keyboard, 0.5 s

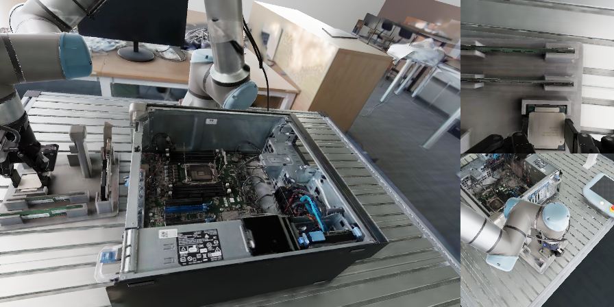R -346 476 357, 0 100 1, -95 0 -31, 42. Camera 505, 14 64 75, 98 -22 0

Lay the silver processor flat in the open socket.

> d1 r88 q8 x17
